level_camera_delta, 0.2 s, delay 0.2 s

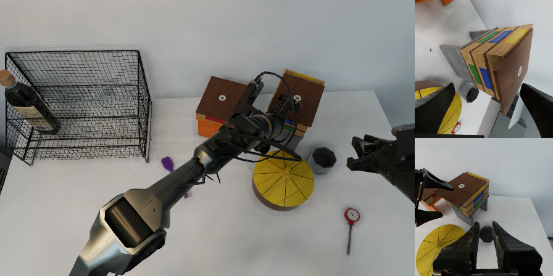R 337 544 307, -14 53 84, 99 0 17, 21. L 188 610 401, 56 64 53, 47 -77 43, 100. Camera 792, 0 87 50, 100 0 0

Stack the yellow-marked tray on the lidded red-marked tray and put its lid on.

R500500500500500500501 L501472495512501484485
